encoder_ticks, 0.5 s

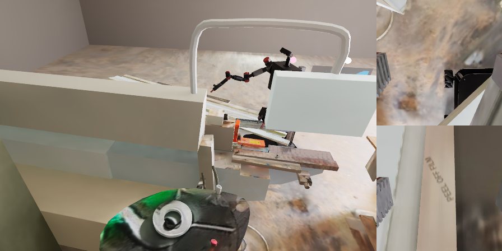R joints 141 -62 -111 -64 6 78 46, 600 -565 165, 51 -45 -73, -67 -74 -1, 70. L joints -107 -84 107 -132 -8 130 -22, 391 401 230, 29 -1 -96, 0 -100 1, 70. Camera 1347 2086 1412, -13 -83 -55, -99 16 0
3652,1343,780,1316,2112,2933,2573,70,830,1095,3266,542,1953,3529,1795,70

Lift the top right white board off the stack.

3685,1342,682,1382,2157,2888,2619,70,830,1095,3266,542,1953,3529,1795,70
